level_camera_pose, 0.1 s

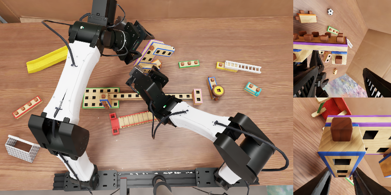R 18 729 371, -5 43 90, 53 -75 39, 31. L -9 587 395, 70 66 27, 54 -74 41, 75. Camera 872, -1 94 34, 100 1 0
R504682343495543590553425539031 L498647349570566527554426541075

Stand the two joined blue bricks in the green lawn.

R504681343495543590554425539000
